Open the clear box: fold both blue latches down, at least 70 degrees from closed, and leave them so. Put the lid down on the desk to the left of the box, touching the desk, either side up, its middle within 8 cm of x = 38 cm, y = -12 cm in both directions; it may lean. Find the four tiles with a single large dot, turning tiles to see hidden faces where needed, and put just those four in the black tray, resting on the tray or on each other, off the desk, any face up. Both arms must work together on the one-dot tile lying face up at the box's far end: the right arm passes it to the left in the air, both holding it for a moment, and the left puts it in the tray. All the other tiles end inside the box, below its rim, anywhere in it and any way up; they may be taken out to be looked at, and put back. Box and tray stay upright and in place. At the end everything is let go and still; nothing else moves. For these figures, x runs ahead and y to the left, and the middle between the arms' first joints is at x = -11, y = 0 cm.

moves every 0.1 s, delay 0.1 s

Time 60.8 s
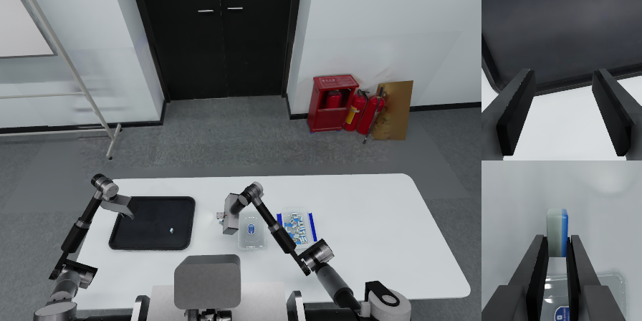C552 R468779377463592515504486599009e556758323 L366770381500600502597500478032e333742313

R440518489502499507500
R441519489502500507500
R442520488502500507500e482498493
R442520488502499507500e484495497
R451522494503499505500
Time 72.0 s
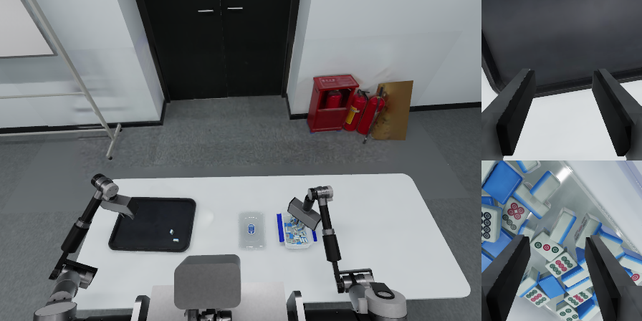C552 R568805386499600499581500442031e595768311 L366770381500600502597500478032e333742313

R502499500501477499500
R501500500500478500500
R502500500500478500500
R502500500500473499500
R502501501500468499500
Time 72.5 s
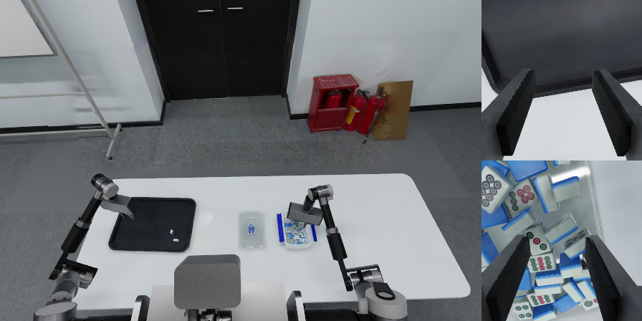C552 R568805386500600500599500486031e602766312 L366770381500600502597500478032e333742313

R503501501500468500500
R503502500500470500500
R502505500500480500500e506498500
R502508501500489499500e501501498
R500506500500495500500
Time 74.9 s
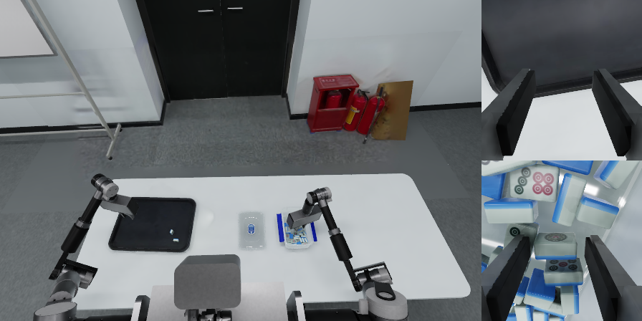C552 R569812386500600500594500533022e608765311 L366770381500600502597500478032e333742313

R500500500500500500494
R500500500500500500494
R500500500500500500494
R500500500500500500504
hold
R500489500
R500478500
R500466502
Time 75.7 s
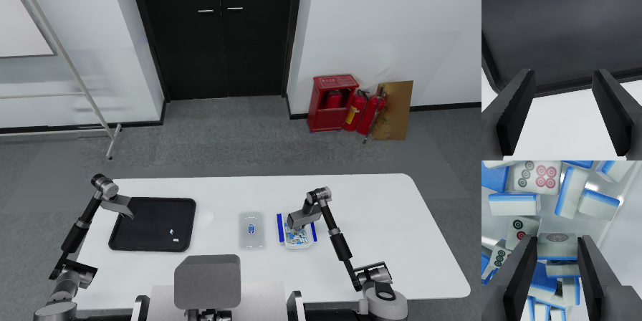C552 R568808385500600499594500534022e608764313 L366770381500600502597500478032e333742313

R500460502
R489453502502499501500
R478451501502499502500
R458464501504498504500
R443479501506497505500
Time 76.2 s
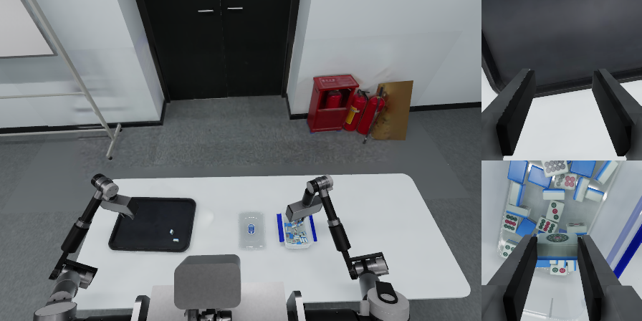C552 R562787385498600502594501535022e604760321 L366770381500600502597500478032e333742313

R438486498505496505500
R438485498505496506500
R437485498506496506500
R437486498506497506500e459502501
R437489498505497506500e459502499
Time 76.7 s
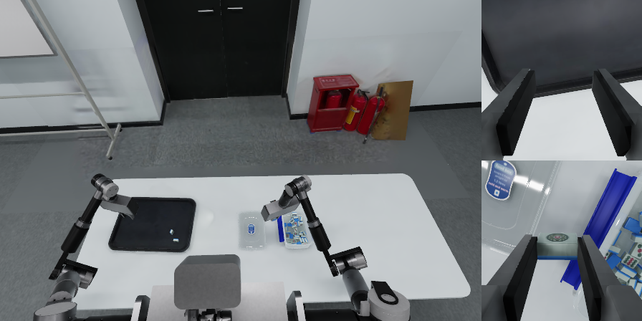C552 R527778384486598512591508541022e584761324 L366770381500600502597500478032e333742313

R436490498505496506500
R437494498506496506500
R437497498506497506500
R437501497506497506500
R437504498506497507500
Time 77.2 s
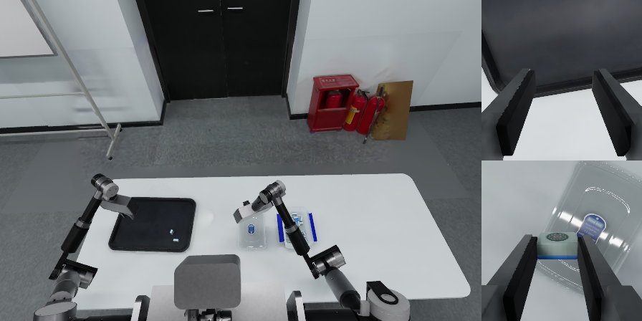C552 R494775383473594522587514547022e566761321 L366770381500600502597500478032e333742313

R439508498506498507500
R438511498506498506500
R439515497506498506500
R440517498506498507500
R441520497506498507500e485500492
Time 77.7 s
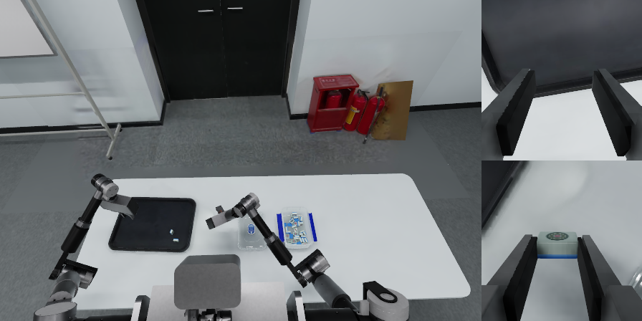C552 R461782382460586532583519552022e553762314 L366770381500600502597500478032e333742313

R441521498506498506500e486498495
R443522499506498505500
R443521499506498506500
R450522500505498505500
R457523503504499504500e485490505
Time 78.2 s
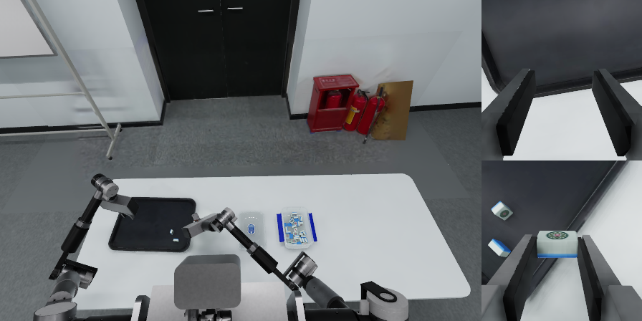C552 R433792382450577539579522557022e544761310 L366770381500600502597500478032e333742313

R466524508502499502500e488487512
R476525511501499500500
R480524513
R482524513
R489519508e492488510
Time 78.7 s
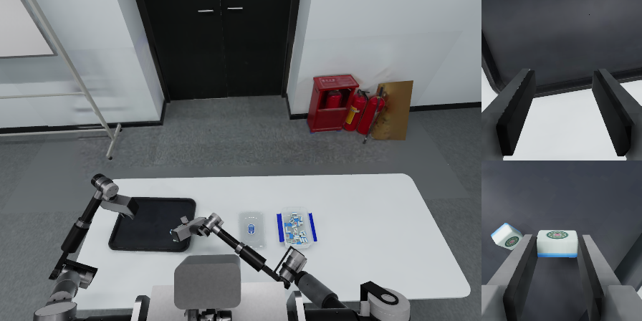C552 R417806387447574541578524558022e536755313 L366770381500600502597500478032e333742313

R496514502
R500507502
hold
hold
hold
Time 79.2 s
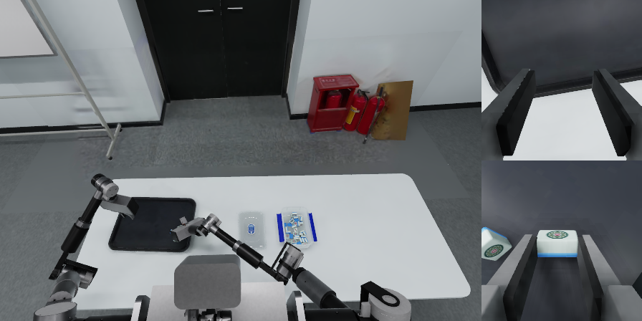C552 R416810388448575541578523558022e534752315 L366770381500600502597500478032e333742313

hold
R500500500500500500514
R500500500500500500508
hold
hold
hold
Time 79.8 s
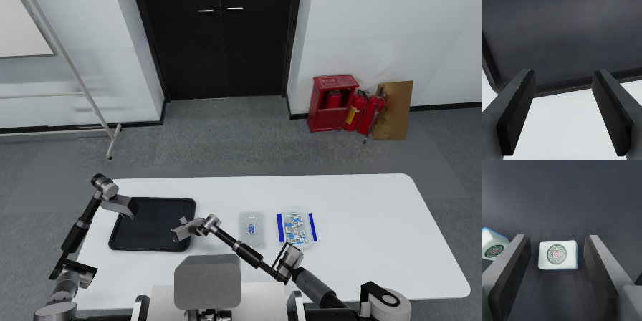C552 R416810388448575541578523558030e535753315 L366770381500600502597500478032e333742313

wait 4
R504490496
R508480493
R513470490
R518465488500501500500
R527464490496508502500e523508507
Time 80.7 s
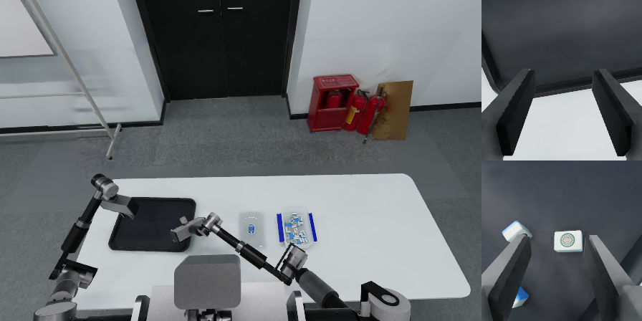C552 R420798383448575541578523558030e540756315 L366770381500600502597500478032e333742313

R536467491492513503500e524507507
R548474496489520503500
R554480499485526505500
R557482499483528506500
R556483499483528506500e513505500
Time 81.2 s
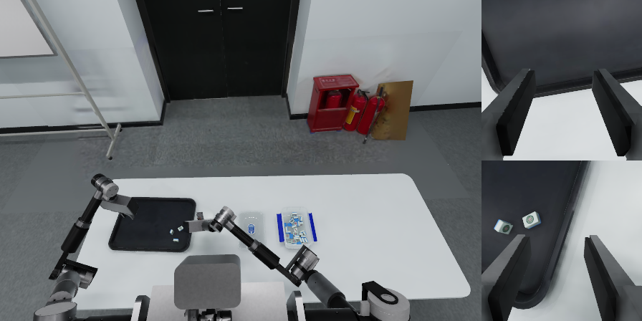C552 R446784381459582540591538515030e549760315 L366770381500600502597500478032e333742313

R557484499483529505500e513503503
R558483500483529505500
R557485498484529506500
R558489497485528505500
R560493494485529504500e514504499
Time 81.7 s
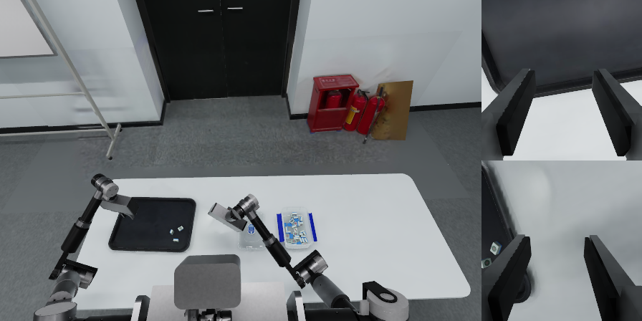C552 R478777380472591530579540453030e554763314 L366770381500600502597500478032e333742313

R559495493486529503500e515504499
R560499493488528503500
R560502491489528503500
R559506488489527501500
R559509487490527500500
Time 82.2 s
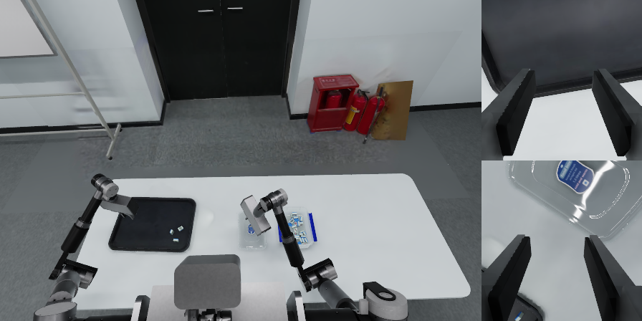C552 R510777376483596520539525412030e562767310 L366770381500600502597500478032e333742313

R559513486491526500500
R558515485492525499500
R557517484493525498500
R557518483493525498500
R557519482493524498500
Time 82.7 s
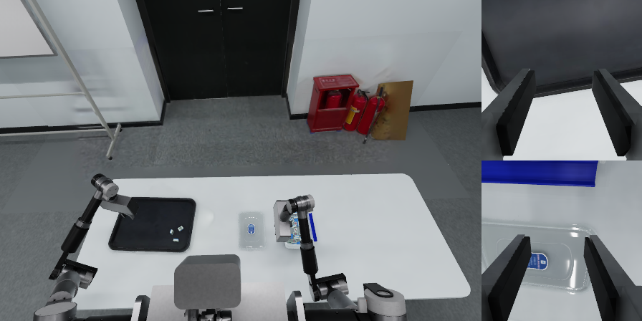C552 R541784369493599511493511401030e571772302 L366770381500600502597500478032e333742313

R557518483493524498500
R555517484493524498500
R552516484493522498500
R539512488495517499500
R526508492497511499500
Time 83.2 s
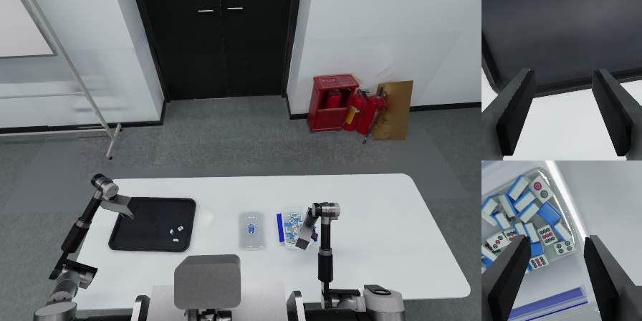C552 R569793362499600501454500411030e579775296 L366770381500600502597500478032e333742313

R512504496498505500500
R503502499
hold
hold
hold
R497501506500495500469
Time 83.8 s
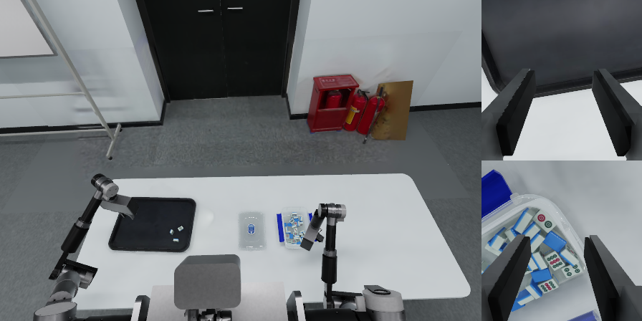C552 R571794362499600499450499413030e581775296 L366770381500600502597500478032e333742313

R494503513500489500469
R490506523501482499495
R485508530501476499500
R486513528500478500500
R490517523500482500500
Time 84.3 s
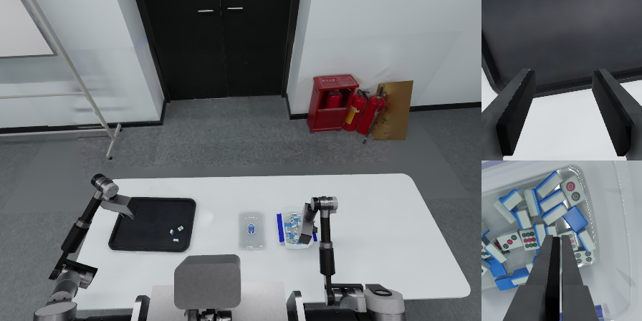C552 R565798373499600500482500402000e582773300 L366770381500600502597500478032e333742313

R495519511499490500500
R499518503
R500517500
R500516499
R500509499
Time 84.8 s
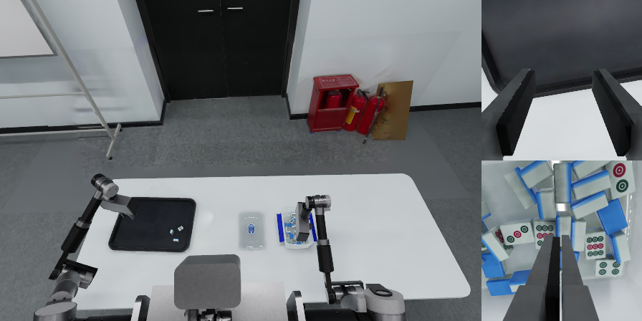C552 R564806377499600500490500400000e583773301 L366770381500600502597500478032e333742313

R500503499
hold
hold
R499503501
R497507501
R498509500
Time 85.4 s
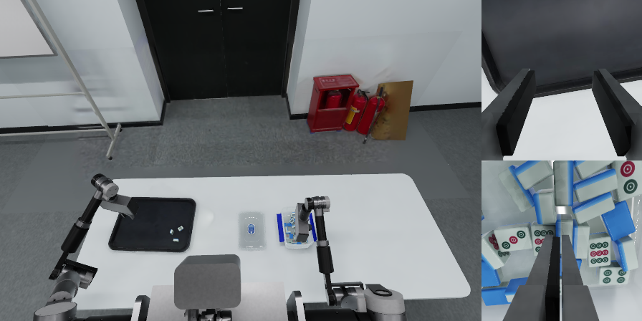C552 R563809377499600500490500400000e583773300 L366770381500600502597500478032e333742313

R500509500
R500506499
R500502499500499500500
R499501498500493500500
R498500498500488500500
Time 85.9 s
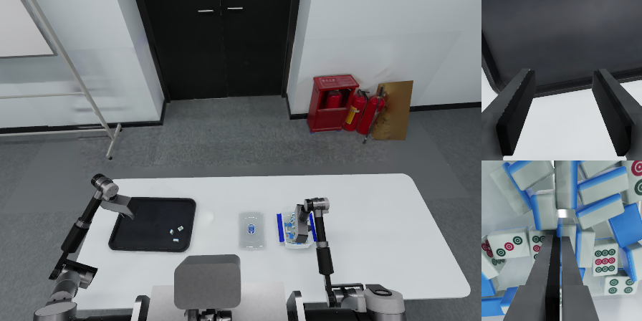C552 R563811377499600500495500400000e584774299 L366770381500600502597500478032e333742313

R498500497500486500500
R499501496500485499500
R498501496500484499500
R498500497500483500500
R498500497500483500500
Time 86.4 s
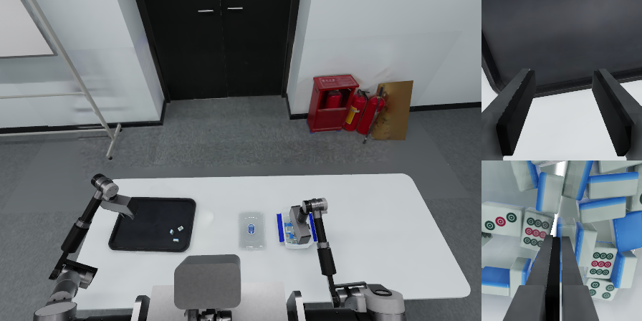C552 R561811375499600501524501403000e588774299 L366770381500600502597500478032e333742313

R498501497500484500500
R498501497500484500500
R499500496500484500500
R499500496500484499500
R498501496500483499500
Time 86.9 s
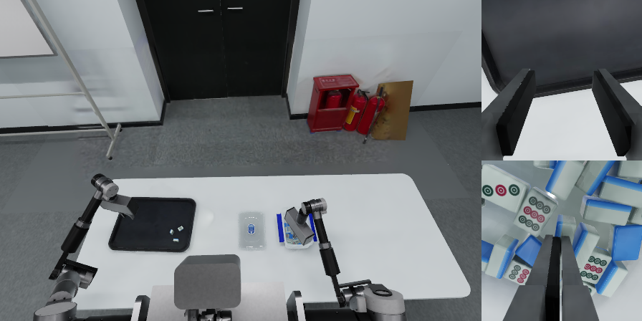C552 R560811374499600501551501414000e593773300 L366770381500600502597500478032e333742313

R498500497500484500500
R498500497499484500500
R499501498500489500500e501500500
R500500499500494500500e499501498
R499500501500497500500
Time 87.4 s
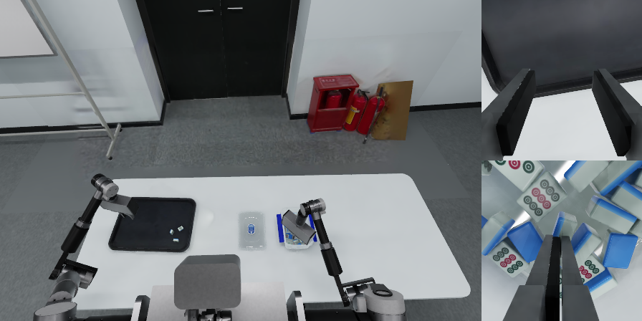C552 R559811372499600500572501430000e596773300 L366770381500600502597500478032e333742313

R498501504500498500500
R498501505
R499500505500498500500
R498500504
R498500504
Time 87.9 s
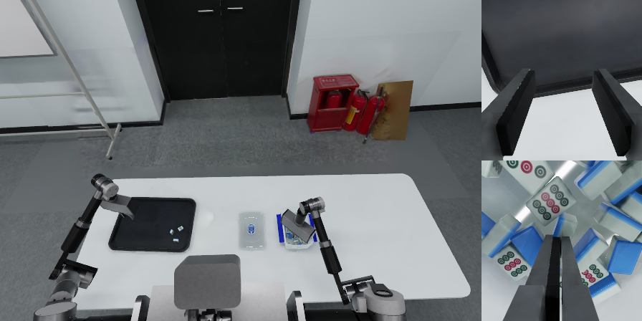C552 R559811374499600500574500433000e596772302 L366770381500600502597500478032e333742313

R499500503
hold
R499499500
R499492500
R500486500
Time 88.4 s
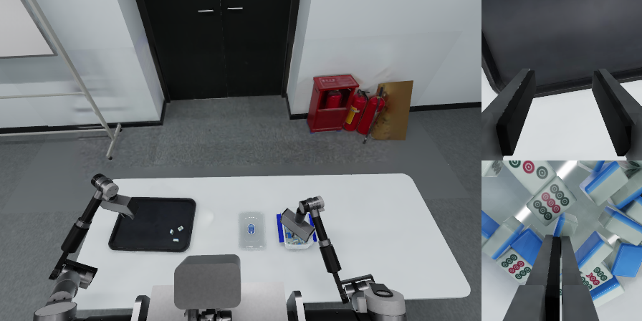C552 R559810375500600500574500433000e595772303 L366770381500600502597500478032e333742313

R500491501
R500499501
hold
R500502500
R500500500
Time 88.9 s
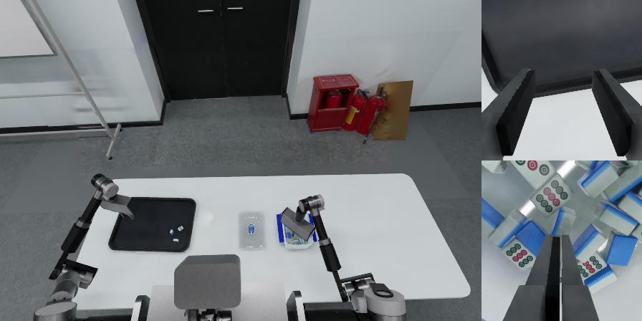C552 R558808375500600500574500433000e595772304 L366770381500600502597500478032e333742313

R500500500
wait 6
R500500500500507500531
R500499500500514500531
R500498501500523500512
R500498501500531500500
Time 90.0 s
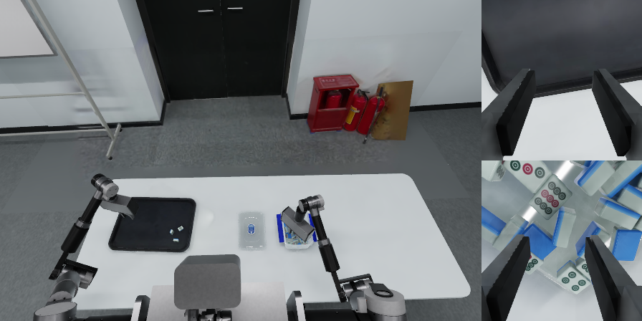C552 R558808375500600500563500422031e593772303 L366770381500600502597500478032e333742313

R499498501500534501500
R499498501500534501500
R499498500500534500500
R499498500500534500500
R499498501500534501500
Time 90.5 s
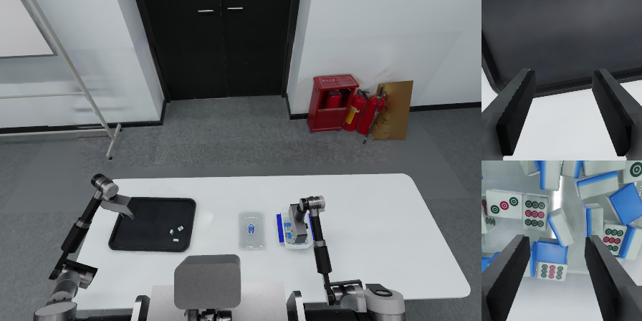C552 R559807376501600500496500400031e580773300 L366770381500600502597500478032e333742313

R498498501500534501500e470499496
R499499501500534500500e469498496
R498499501500534501500
R498499500500533501500
R499499501500532501500
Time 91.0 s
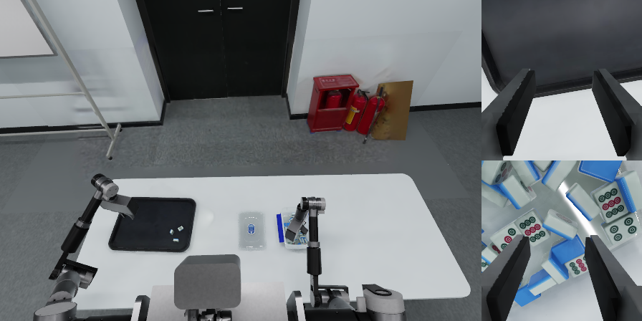C552 R559806376500600500435500424031e567773298 L366770381500600502597500478032e333742313

R499503501500521500500
R498507500500512500500
R499505499500506500500
hold
hold
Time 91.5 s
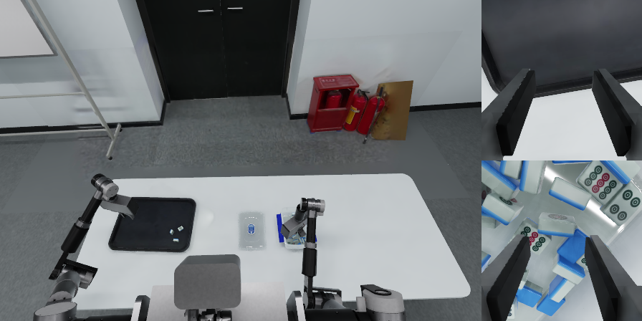C552 R559808376500600500419500441031e561772297 L366770381500600502597500478032e333742313

hold
R501500500500506500500
R502501499500512500500
R500504499500508501500
R500505499500503501500
R500506499e509503499
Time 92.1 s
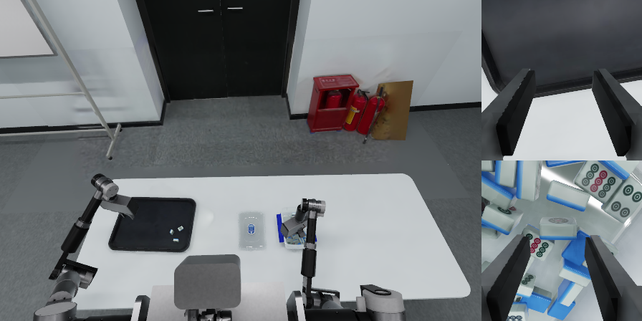C552 R559809376500600500413500451031e560772296 L366770381500600502597500478032e333742313

R500507500e510503499
R502507500
R500507500
R500504500
hold
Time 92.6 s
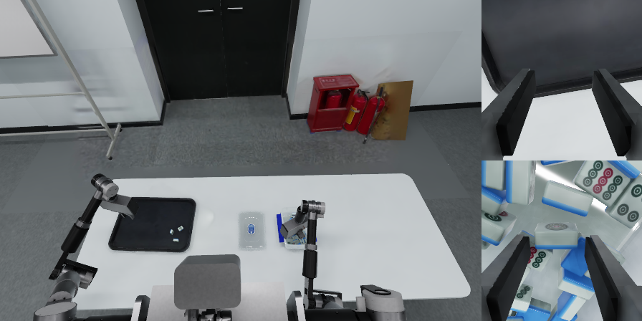C552 R559812376499600500413499451031e562772295 L366770381500600502597500478032e333742313

hold
hold
R500500500500500500484
R500500500500500500484
R500500500500500500493
